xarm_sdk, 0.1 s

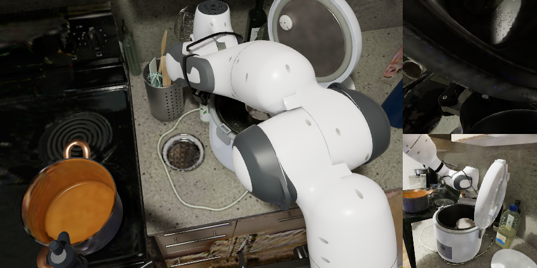R 678 104 94, 0 2 -100, -76 66 1, 42. Camera 33 248 973, 51 -10 -86, -19 -98 0
arm.set_servo_cartesian([677.5, 104.0, 94.1, 179.2, 1.0, -131.0])
arm.set_gripper_position(406)

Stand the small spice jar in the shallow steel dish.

arm.set_servo_cartesian([677.0, 104.0, 96.1, 179.4, 1.0, -131.0])
arm.set_gripper_position(21)
